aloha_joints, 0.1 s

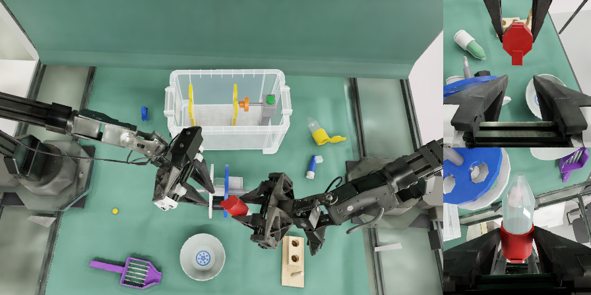R joints 29 -10 29 -46 38 -103, -114 -53 208, 11 74 -66, -95 27 15, 37. L joints -3 -8 29 -51 25 46, -90 20 229, -36 -74 -57, -93 28 22, 28. Camera -281 -12 924, 40 1 -92, 5 -100 1
[-0.059, -0.132, 0.506, -0.891, 0.430, 0.811, 0.37, 0.501, -0.182, 0.508, -0.800, 0.659, -1.802, 0.49]

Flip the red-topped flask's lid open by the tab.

[-0.059, -0.131, 0.505, -0.891, 0.430, 0.811, 0.38, 0.493, -0.168, 0.500, -0.801, 0.651, -1.807, 0.01]
